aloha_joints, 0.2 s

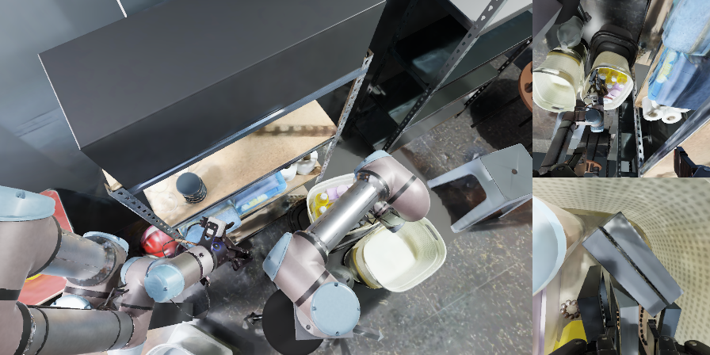R joints 41 12 67 -149 -93 -155, 414 -598 -573, -27 23 -94, -93 -33 19, 34. L joints -11 -83 160 -200 -56 -41, 209 -87 92, 47 -56 -69, 77 64 0, 88. Camera 14 -145 1057, 36 -2 -93, -5 -100 0
[-0.199, -1.446, 2.793, -3.484, -0.974, -0.709, 1.00, 0.723, 0.207, 1.174, -2.602, -1.626, -2.711, 0.39]

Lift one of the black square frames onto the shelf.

[-0.199, -1.446, 2.793, -3.484, -0.974, -0.709, 1.00, 0.719, 0.203, 1.189, -2.610, -1.612, -2.715, 0.39]
